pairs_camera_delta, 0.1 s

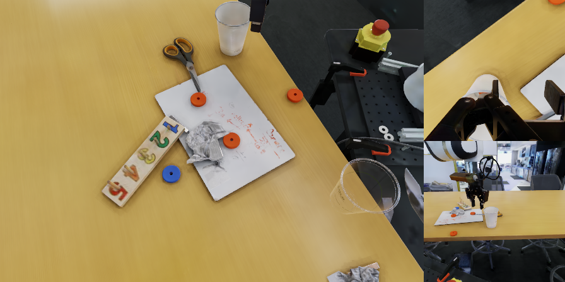R 101 -266 586, 3 46 89, -23 87 -44, 56. Camera 544, -1 -45 -89

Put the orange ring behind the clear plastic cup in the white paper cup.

position x=+57 y=+65 z=+0 rotation rx=+0.0 ry=-1.9 rz=-2.5 grip=+6
